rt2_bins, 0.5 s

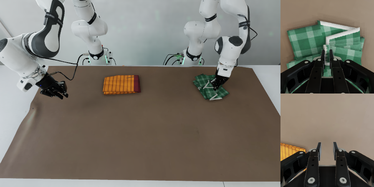R 571 -446 184, -2 30 -95, 16 -94 -30, 28. L 401 464 42, 14 5 -99, 36 -93 1, 12. Camera 1052 -40 879, -59 0 -81, -1 100 1

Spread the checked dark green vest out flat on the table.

0 128 128 128 128 128 128 173 128 128 128 128 128 128 254
